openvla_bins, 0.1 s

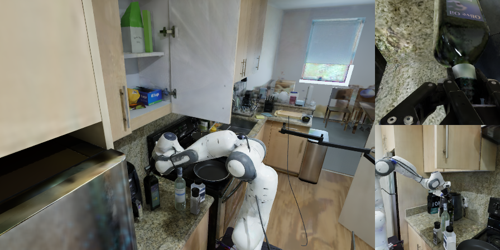R -230 291 1258, -40 69 60, -61 29 -74, 30. Camera 1021, 0 -93 -37

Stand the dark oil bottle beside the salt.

128 127 128 128 128 128 0
